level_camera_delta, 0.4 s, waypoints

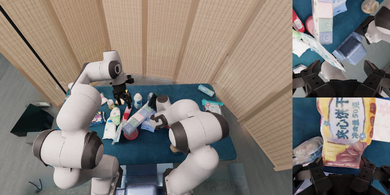R 163 1135 495, 14 99 -3, 0 -3 -100, 67. L -117 830 463, 18 84 -51, 72 -47 -51, 85. Camera 1210, 2 84 54, 100 -2 0

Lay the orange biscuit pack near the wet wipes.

R500422489500500500482 L500500500
